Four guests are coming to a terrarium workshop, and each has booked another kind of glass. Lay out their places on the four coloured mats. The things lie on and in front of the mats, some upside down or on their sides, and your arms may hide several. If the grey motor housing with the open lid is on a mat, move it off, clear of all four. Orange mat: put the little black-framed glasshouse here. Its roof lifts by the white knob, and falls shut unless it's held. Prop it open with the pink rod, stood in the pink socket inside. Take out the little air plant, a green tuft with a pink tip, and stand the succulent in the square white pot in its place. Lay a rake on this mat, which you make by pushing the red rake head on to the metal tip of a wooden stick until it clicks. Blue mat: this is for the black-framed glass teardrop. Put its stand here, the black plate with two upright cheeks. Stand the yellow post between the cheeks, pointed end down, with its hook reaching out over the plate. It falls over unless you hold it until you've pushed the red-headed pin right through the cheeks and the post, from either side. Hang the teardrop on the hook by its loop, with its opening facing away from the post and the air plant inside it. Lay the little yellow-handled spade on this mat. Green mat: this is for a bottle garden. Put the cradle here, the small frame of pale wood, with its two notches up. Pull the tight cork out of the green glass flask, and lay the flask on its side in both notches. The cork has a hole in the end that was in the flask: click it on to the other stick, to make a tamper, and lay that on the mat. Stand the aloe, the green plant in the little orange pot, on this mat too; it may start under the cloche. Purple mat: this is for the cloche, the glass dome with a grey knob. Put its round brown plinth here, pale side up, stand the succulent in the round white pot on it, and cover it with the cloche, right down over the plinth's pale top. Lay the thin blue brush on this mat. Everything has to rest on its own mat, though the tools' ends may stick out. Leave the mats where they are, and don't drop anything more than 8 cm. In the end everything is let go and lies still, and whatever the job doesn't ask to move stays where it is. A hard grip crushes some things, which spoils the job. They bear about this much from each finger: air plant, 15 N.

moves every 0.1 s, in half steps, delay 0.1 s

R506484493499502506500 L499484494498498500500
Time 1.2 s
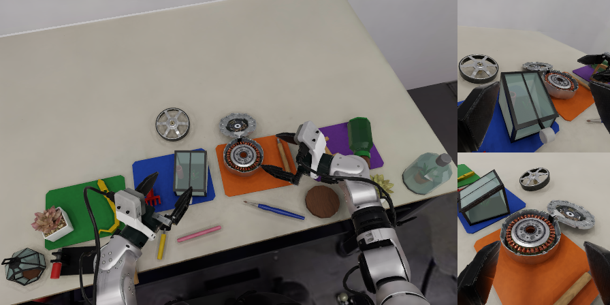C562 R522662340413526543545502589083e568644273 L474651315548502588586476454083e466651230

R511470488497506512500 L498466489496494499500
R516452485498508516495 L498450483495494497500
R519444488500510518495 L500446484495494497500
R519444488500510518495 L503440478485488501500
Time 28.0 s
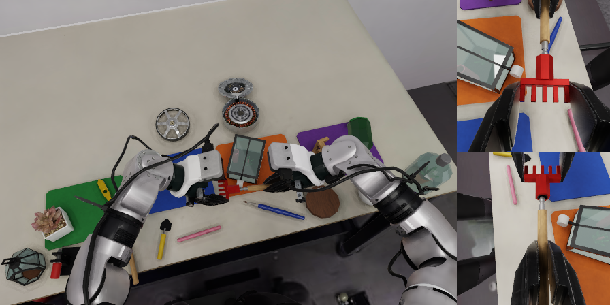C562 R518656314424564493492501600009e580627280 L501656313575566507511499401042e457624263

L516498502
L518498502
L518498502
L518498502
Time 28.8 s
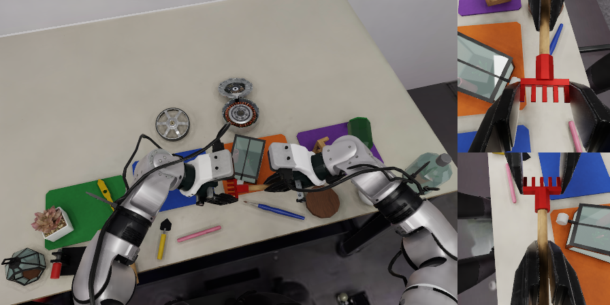C562 R519657315424565494492500600009e580627280 L505656313575566508512498401042e458624265

L508496500
L508496500
L508496500
L508498500
L508498500
L506498499
L504498501
L504498501500500500516
L504498501500500500516
L504498501500500500514
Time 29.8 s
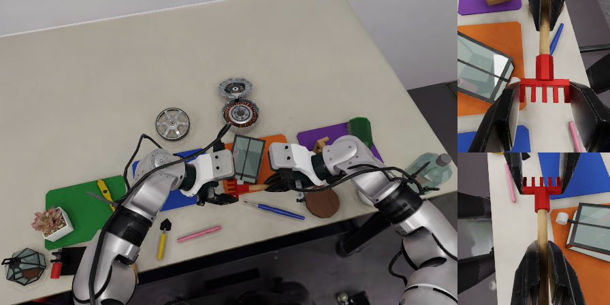C562 R518657314423564493492500600009e580627280 L507656313575566507510499401054e458624265

R503500503 L492502500
R503500503 L492502500
R503500503 L494502499
R503502503 L496502499
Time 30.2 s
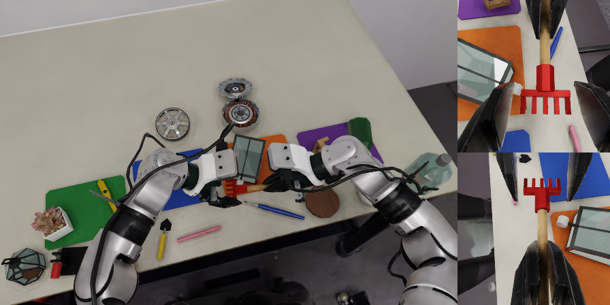C562 R518656314424564494492500600009e580627280 L506656313575566508511499401056e459624265

hold
hold
hold
hold
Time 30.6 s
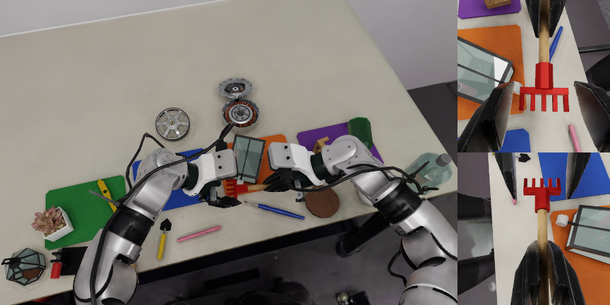C562 R518657315424564494492500600009e580627280 L506656313575566508511499401056e458623265

L490486498
L480472497
L468458495502494498500
L467452492505488495500
L464462488510476492500
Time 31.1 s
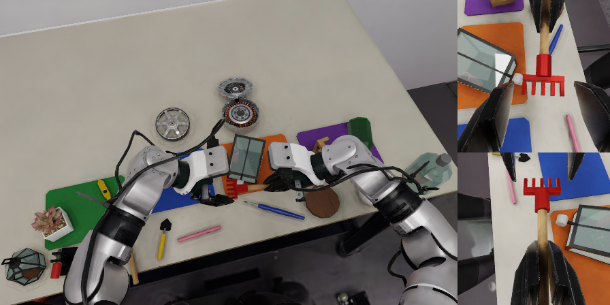C562 R518657315424564494492500600009e580627280 L500651312574566511515499401056e454622261

L466476486511466488500
R513490513502516500492 L461484483513462487500
R529480527502532502492 L457484482516460485500
R537470535501542504492 L446488477520460486500
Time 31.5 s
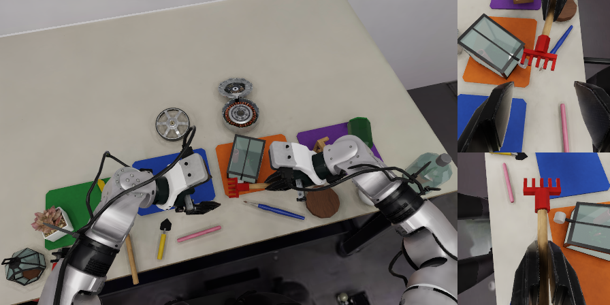C562 R521656317424565501500499600009e581627279 L492650309573561531538502407056e447623250

R535466537501544506492 L440488474520460486500
R533470536501542504492 L437488471521462488500
R531474534501540504492 L434486473521464488500
R523482526499530504492 L449484480519474490500
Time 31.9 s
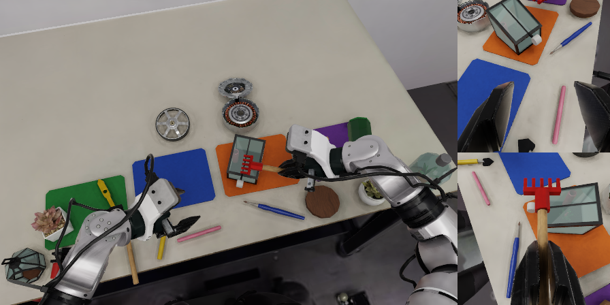C562 R528651324426563522527498596009e585626277 L479653301566553554561504421056e442624232

R521486525499528504492 L449482482520476492500
R520490527499530504492 L440488476518474492500
R519492525499530504492 L436494473516474493500
R517494524499530504492 L434488475518474494496
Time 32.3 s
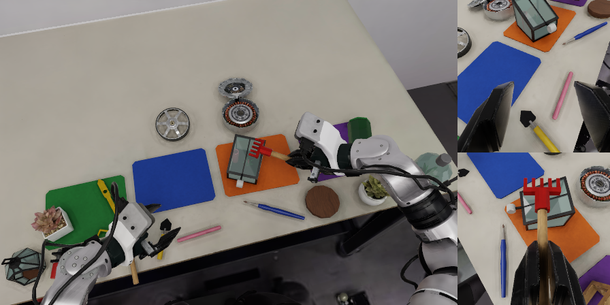C562 R531649329429562533542498591009e585626276 L471653296560546565572505431056e443623220

R515496524499530504492 L427490471518472494500
R515498524500530502492 L425494468515470495500
R514502522500530502492 L425492468515470495500
R514506522500530502492 L424494464515472495500
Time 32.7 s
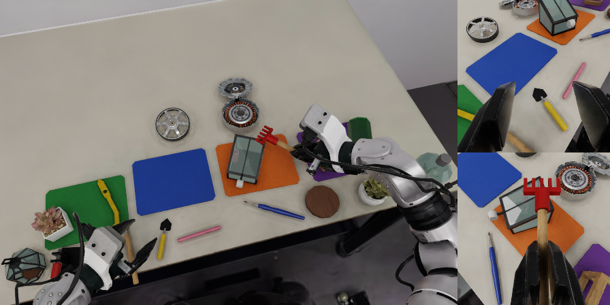C562 R533648333436561546557498582009e584628276 L460654290549539578583506444053e446623210

R512506521499530504492 L423498460513472495500e527516455
R512508521497532503492 L423500458513472495500
R510510519498532502492 L424504454511470496500
R511514517498530502492 L427508452508472500500
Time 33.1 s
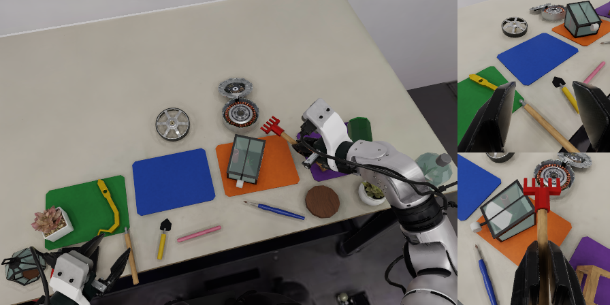C562 R535650338444561557571500570009e580632276 L447654283536529589592505461053e450626203

R509518516498530500492 L429512453507470497500
R507522516498532500492 L425514452507468497500
R505522513498530500492 L433516454507470495500
R504530511498532498492 L433524454505470495500
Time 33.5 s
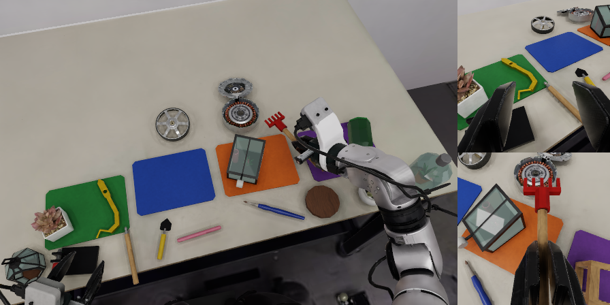C562 R535653341454561565583502556009e575637277 L435655277521523595597505478053e454629200

R502538511498532498492 L430532455505468495500
R498538508498528498492 L438534459505472495500
R498542508501528496492 L437542461505472495500
R492552506501530496492 L437550461503470495500
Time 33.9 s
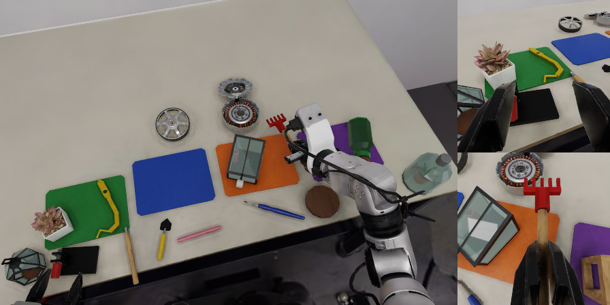C562 R535660343469562572592502538009e567643274 L424661272503516599600501497053e457635202

R487554505501528496492 L439554461501468494500
R487552503501524496492 L462538469497480497500
R487550501501518496492 L483522478496492501500
R486546499501514496492 L497512485
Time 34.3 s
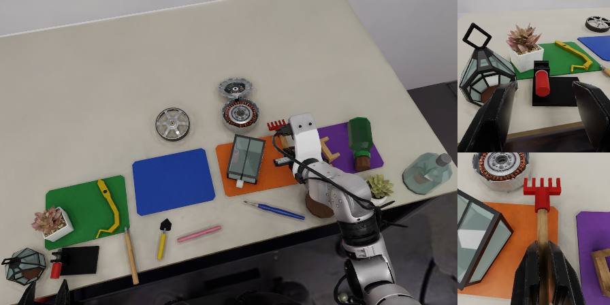C562 R534669343480562576597502524009e561647271 L418666269493515599600499508053e458639206

R486532499501508496492 L499508487
R486526497 L501508488
R491524496 L503508488
R489524495 L502506492
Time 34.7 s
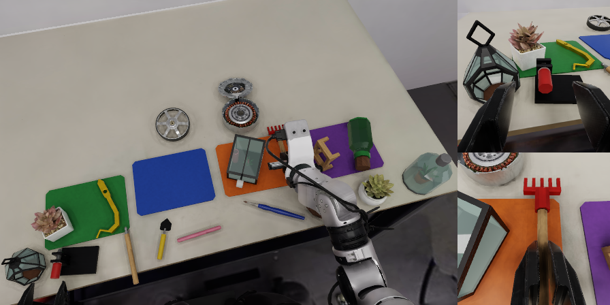C562 R534673344484562577598501519009e559648270 L418666268492515599600499508053e458639206

R487522495 L501504496
R487516495
R487516493
R487516493
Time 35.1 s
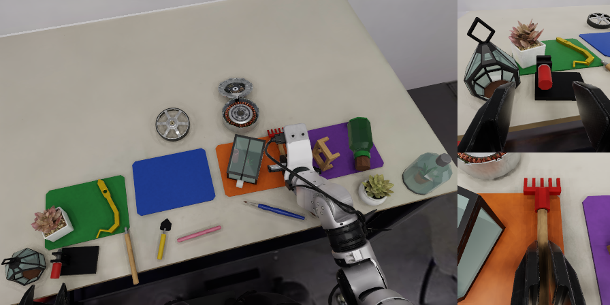C562 R534676344485562577598500519009e559649269 L418667268492515599600500508053e458639205

R487516493
R487512495
R487506495
R487504493
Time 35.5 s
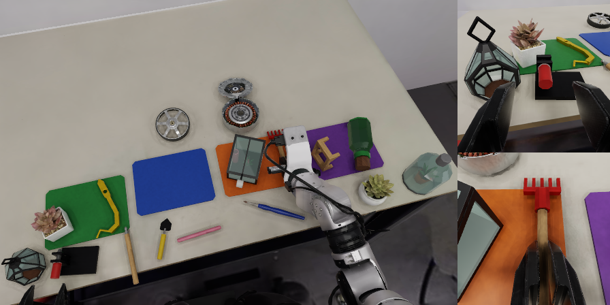C562 R534678344485562577598500519009e559649269 L418667268492516598600500508053e458639205

R487502493
R485502493500496500522
R485500494500496500522
R491500496500498498517
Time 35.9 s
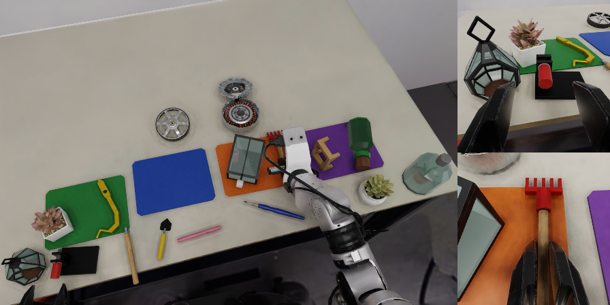C562 R532678344484562576598501520029e559649269 L418667268492516598600500508053e458639205

R495500497
hold
hold
hold
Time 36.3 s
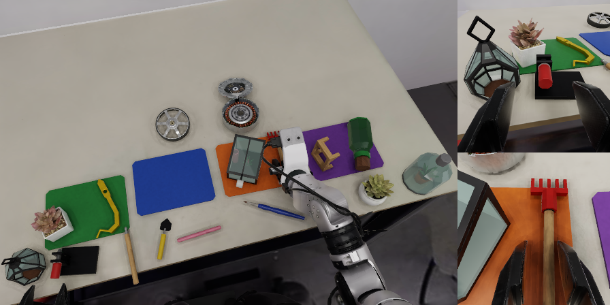C562 R532678343484562577598500521030e559649268 L418667268492516598600500508053e458639205

hold
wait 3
R502488492 L501502515500500500488
R504478484 L501506531500500500488
R505464477 L500508543498500498489
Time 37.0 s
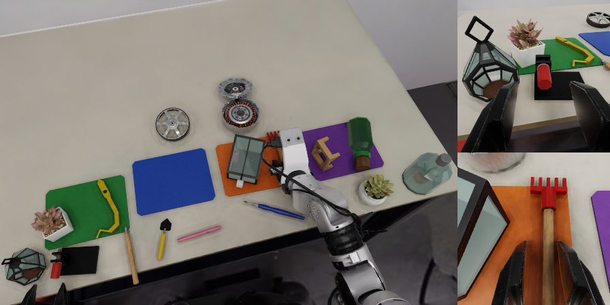C562 R532677342485563577598498521030e559649268 L418667270493515599600500507042e457639207

R506456473 L498512543497500497494
R504468481 L498512536
R502484490 L497512532
R500496498 L498512528
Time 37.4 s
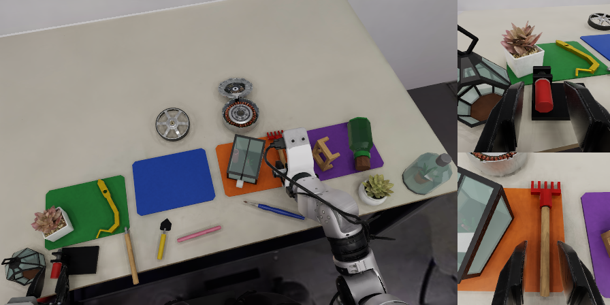C562 R533671339485562577598498521030e559650267 L418668277494516599600499506036e456640211

L498510526
L498508526
L498508526
L498508518
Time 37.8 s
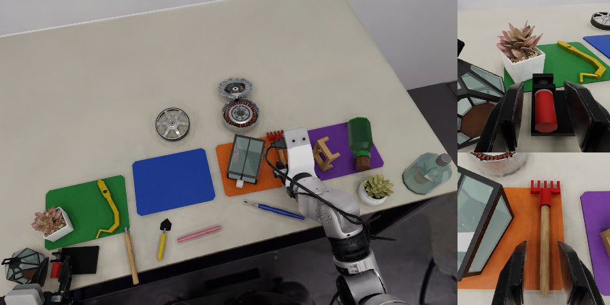C562 R533671339485563577598499521030e559650267 L417669282494516598600500506037e455641214

L498506508
L500504502500500500464
L502500502500500500464
L502500502500500500478
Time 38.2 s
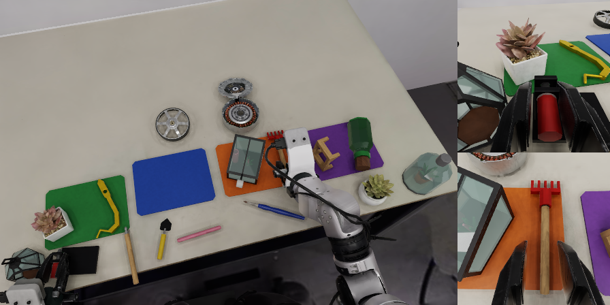C562 R533671339484563576598499521030e559650267 L417670283494517598600500507020e455641216

L503500505502500500481
L502500502502500500481
L502500502500500500481
L502494500
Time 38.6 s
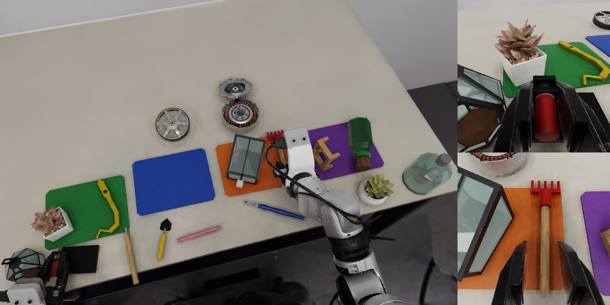C562 R533671339484562577598499521030e559650267 L417670283493516598600500507020e455641216

L502486500
L502478500
L500474502
L497470505
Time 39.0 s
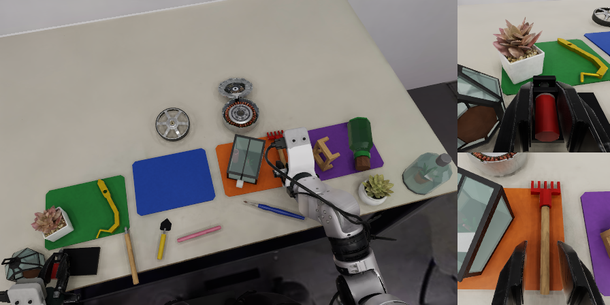C562 R533671339484562577598499521030e559650267 L418669282494520598600499506020e455640213

L494466507508500500490
L494464507508500502490
L493464505508498502490
L493468503506498501490
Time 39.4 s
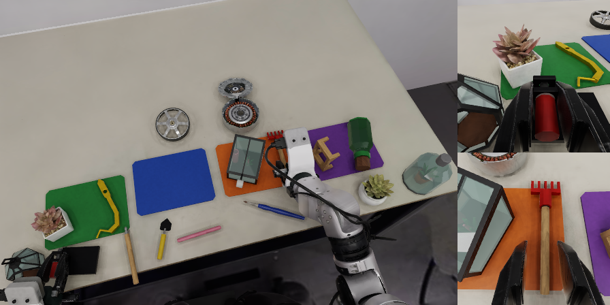C562 R533671339484562577598499521030e559650267 L418667282495520598600499506020e454639212

L493474505506498501490
L493478505508498502490
L493482505508498502490
L493482503508498502490
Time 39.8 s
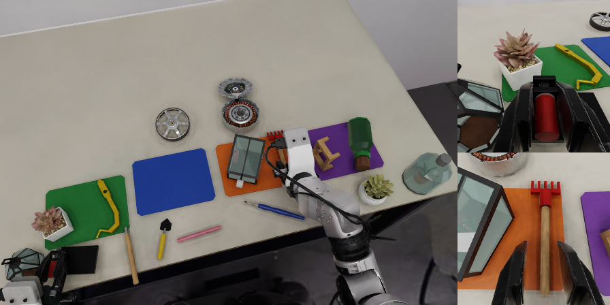C562 R533671339484562577598499521030e559650267 L418666282494520598600499506020e454638211

L493482503506498501490
L495486503
L497490503
L498494502
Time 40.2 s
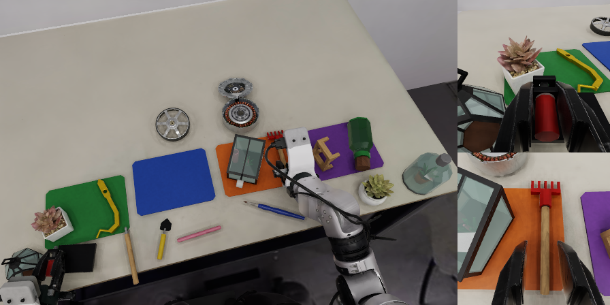C562 R533671339484562577598499521030e559650267 L417664283493518598600499507020e454638211

hold
hold
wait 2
R493488478502490502507 L525492516502510500490
R487474456502482502507 L550482532502518498490
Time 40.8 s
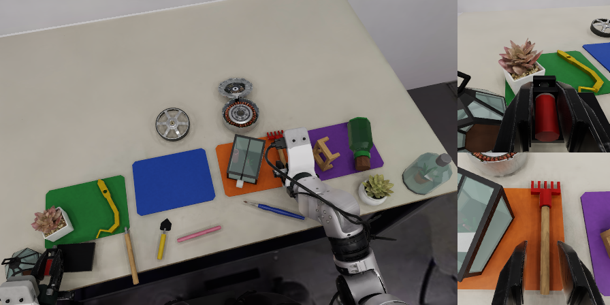C562 R533671338484562576598499521033e560650266 L418663283494517598600499506020e454638211

R481464440503476503500 L570476543502524498490
R486472456502482500500 L554484531500518498490
R483478457502482500507 L554488531498518500490
R478482454502480500507 L557490538498520502490
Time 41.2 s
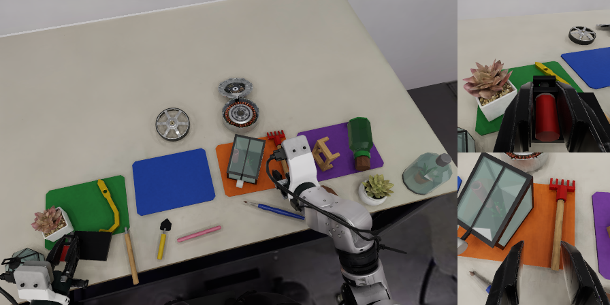C562 R529665330473561575594500533039e561651263 L427659290505516599600499495020e453637211

R472480444502476502500 L572488545498524502490
R479486458502482500500 L554494533498518502490
R470490460502480500513e515500495 L556498533497518503490
R460494458500478500513e515498497 L560500541497520503490
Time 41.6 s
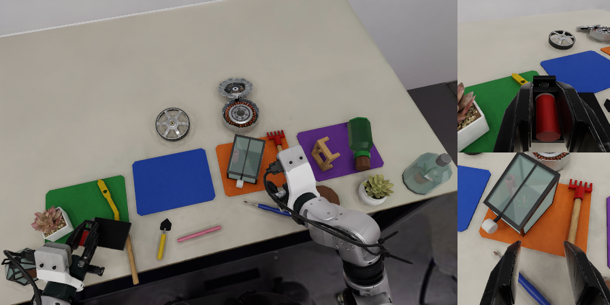C562 R525661323465559573590500544048e562652262 L437657296516516597599499483020e452637213

R446494451500474502508 L573498548497526503490
R456498461499480504500 L554502533497520503490
R454502467498482500513 L554506533497520503490
R447504470497480497513 L561506537497522503490
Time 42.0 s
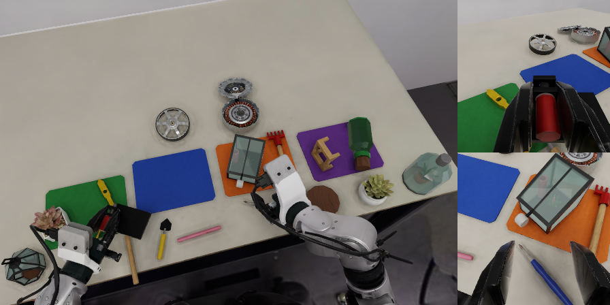C562 R518660317455558568584500555061e562652262 L446656303528517594596501471020e451638218

R438504465495476497508e487494520 L574504546497528503490
R455508473495482497500e502492519 L556508531497522503490
R450510476493482496500 L558510532499520506490
R439508482493480494500 L559510536500520508490
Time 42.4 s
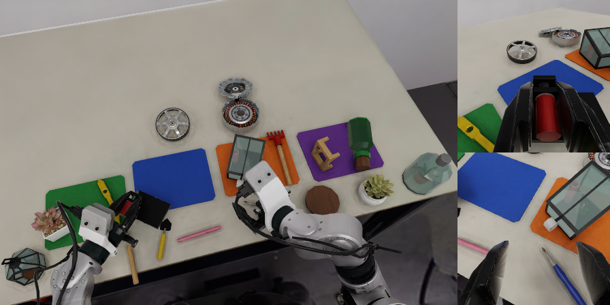C562 R507659313448559562576499565068e559650266 L458655311542518589590503457020e451639226

R434508485494478492500 L570506545502524509490
R454514485494482492500e489482530 L552508532503520507490
R463516492493486494500e500480529 L545512527502516509490
R462514495493486496500 L541508526504512509490
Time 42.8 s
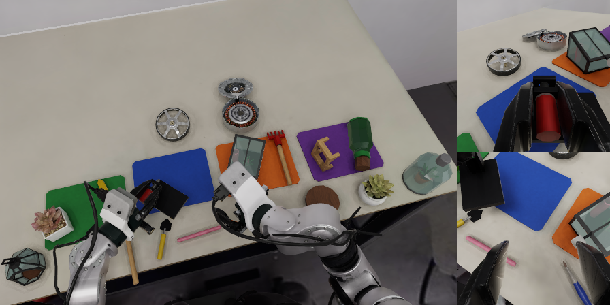C562 R499660311444562555569497572068e556648271 L465656316549518585586507449020e452640232

R462512497492488498500 L543500526506512510490
R471512500494490499500 L536500523506510508490
R477510501496494499500 L529500519505508507490
R483506502498496498500 L525500516505506505490
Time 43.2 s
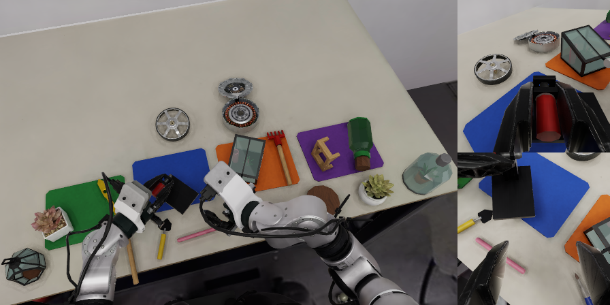C562 R493661311440563549563499578068e555645275 L471656319553518583582512444020e453641235

R485506503498496498500e502486517 L523498516505506505490
R487504503e504484517 L523498516505506503490
R485506501496496499500 L521496515505506503490
R485506501 L524496514505506503490
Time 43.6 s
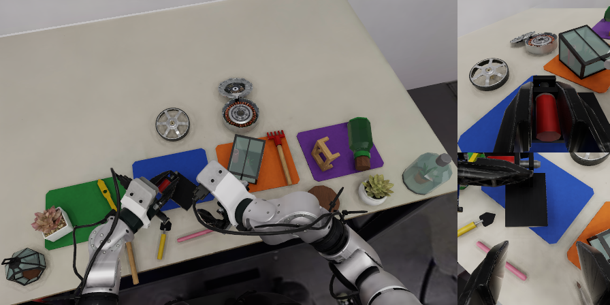C562 R490661311440564548561498579068e555643277 L473657321555518582581514443020e454642238

R489504502496498501500 L520496511505506503490
R496502501 L517496508503506503490
L511494507
R501500504 L511494505
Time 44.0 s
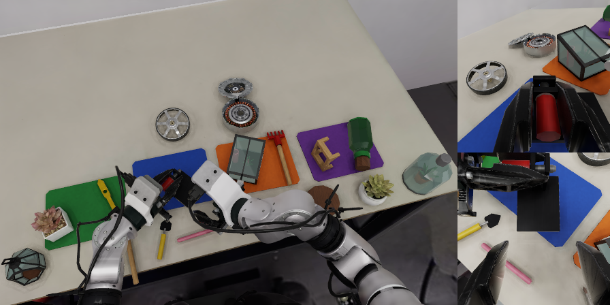C562 R489661311439565546560500580068e554642278 L474657322556518581580515442020e455642239

R501500504 L509494504
R501500504 L509496504
R501500504 L507496504
L505498503
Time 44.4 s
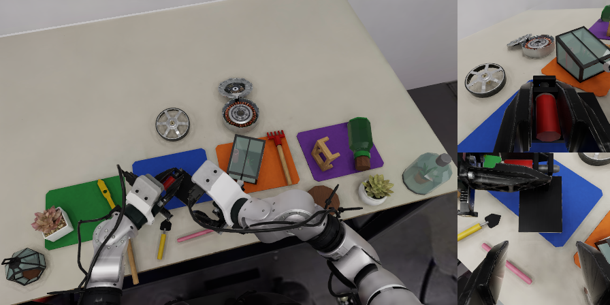C562 R489661311439565546560500580068e554642278 L475656322557518581579516441020e455642239

L504498501
hold
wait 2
R482508514508500510500
R468516523514500518500
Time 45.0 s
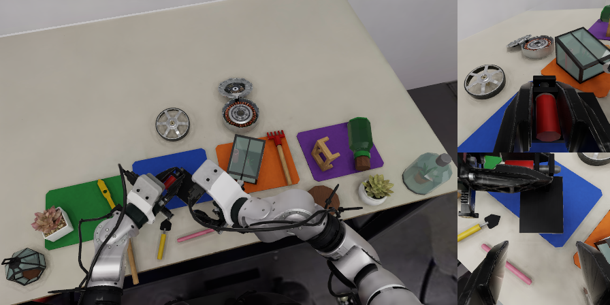C562 R488661311438563546560501580068e555642278 L475656323557517580579516441020e455642240

R468520525517500516500
R471520520512500511500
R476518517507500506500
R480518514
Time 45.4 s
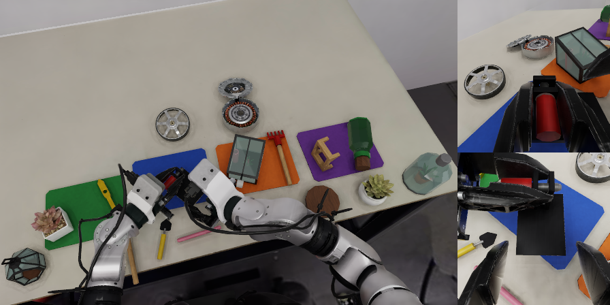C562 R483665316434555551561500579068e555643277 L475656323557517580579516441020e455642240

R483514511503500503500
R488510508
R488510506
R487510505
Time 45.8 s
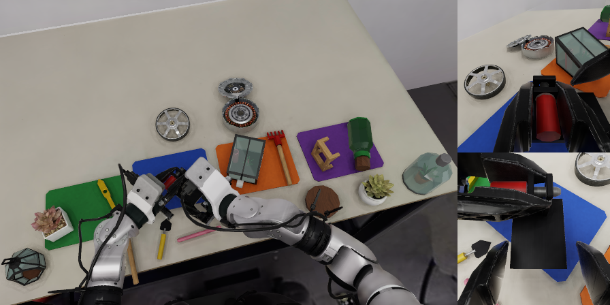C562 R481666318433553552561500579068e553643277 L476656323557517580579517441020e455642240

R487510505
R488510508
R491506504
R494504501
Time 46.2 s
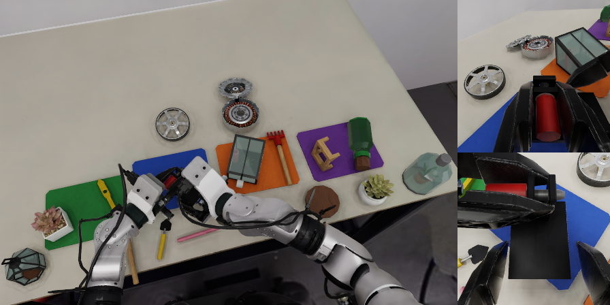C562 R479668320433553552561500579068e551643277 L476656323557517580579517441020e455642240

R497502497
R497500497500498500460
R497500497500498500460
R500500500500500498460
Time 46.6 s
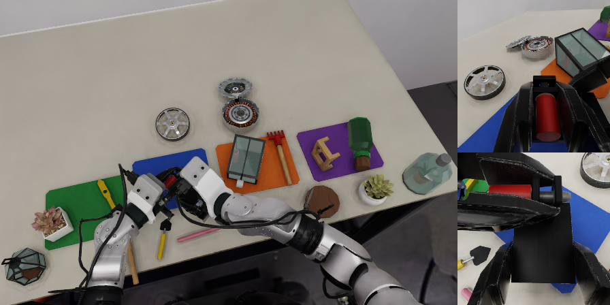C562 R478668319432553551560501580056e551642277 L476656323557517580579517441020e455642240

R502500500502500498460
R502500500500500498460
hold
hold
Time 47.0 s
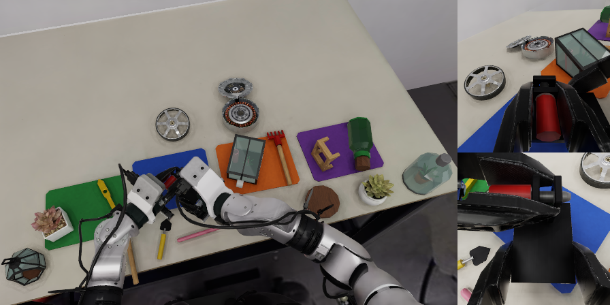C562 R478668319432553551560500580056e551642277 L476656323557517580579517441020e455642240

hold
hold
L498502500500498500514
L498500500500498500513
L498500500500498500511
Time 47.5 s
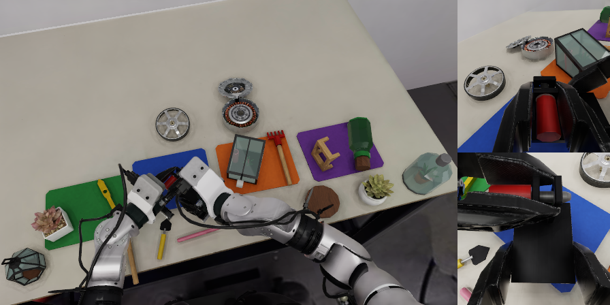C562 R479669319434556551561499579056e551642277 L476655323557516581579518441031e455642240

R492492500 L498508500
R494492501 L496508499
R494494499 L498508500
R496496499 L498506500
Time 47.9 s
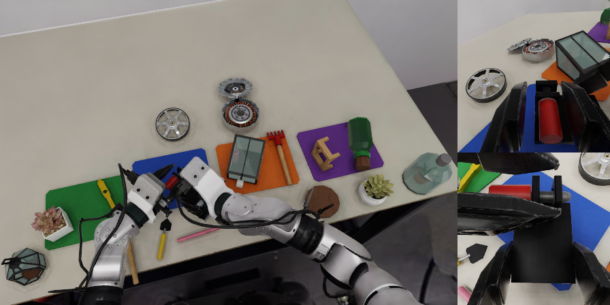C562 R479669319433554551561500580056e551642277 L476655323557516581579517441031e455642240

L498504500
hold
hold
hold
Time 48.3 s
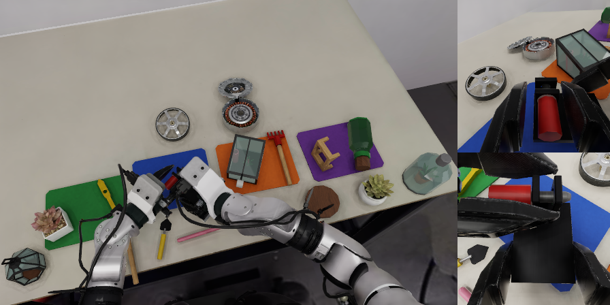C562 R479668319433554551561500580056e551642277 L476656323556517581579517441031e454642239

hold
L492498488
L485496476
L481488467
L481480467
L476478462504504499500
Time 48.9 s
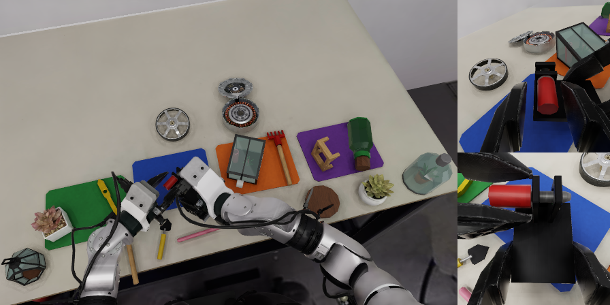C562 R479668319433554551561500580056e551642277 L471656317555519581580516442031e452641234

L473478457504506501500
L479482466505510507500
L486486480506512512500
L490492490505512513500
